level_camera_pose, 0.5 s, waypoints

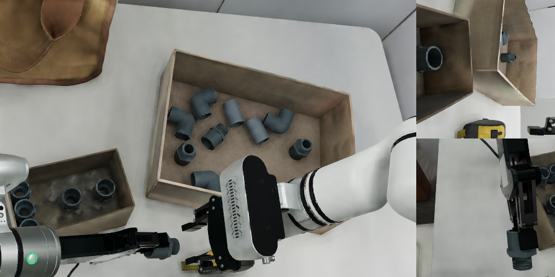R 202 710 170, -38 92 -4, -13 -1 99, 37. L 143 708 165, 88 42 22, 42 -91 5, 24. Camera 855, 27 88 39, 96 -29 0
R550678293462592496487499599037 L536677291588542522542409505024

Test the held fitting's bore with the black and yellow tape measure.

R577687294465594496488500599052 L535677291588542522542409505000
